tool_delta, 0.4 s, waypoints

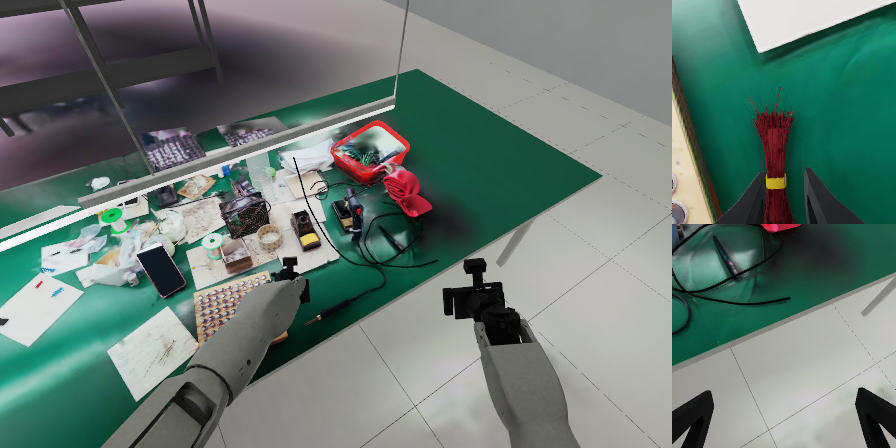R 328 737 428, 5 64 77, 99 -13 4, 89. L -125 917 509, -3 93 37, 100 0 10, 23. Base. Camera 950, 0 75 66, 100 -1 0

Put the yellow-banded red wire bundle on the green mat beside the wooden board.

R500500500500500500499 L521498434501508499527 B500500500
